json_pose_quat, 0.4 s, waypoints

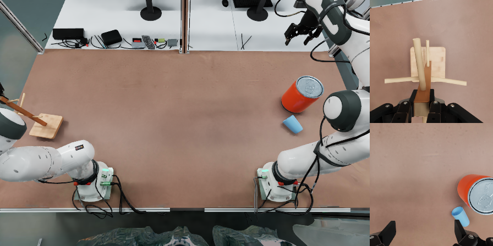R 539 -526 496, -4 0 -100, 3 -100 0, 89. L 297 897 357, 4 1 -100, 99 -15 3, 23. Camera -188 19 1151, 42 -1 -91, 0 -100 1
{"right": {"position": [0.539, -0.526, 0.496], "rotation": [0.002, -1.000, -0.016, 0.020], "gripper": 0.089}, "left": {"position": [0.297, 0.897, 0.357], "rotation": [0.008, 0.758, 0.652, 0.016], "gripper": 0.023}}

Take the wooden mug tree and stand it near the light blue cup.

{"right": {"position": [0.522, -0.476, 0.485], "rotation": [0.081, -0.992, -0.091, -0.043]}, "left": {"position": [0.304, 0.829, 0.427], "rotation": [0.001, 0.808, 0.588, 0.023], "gripper": 0.000}}
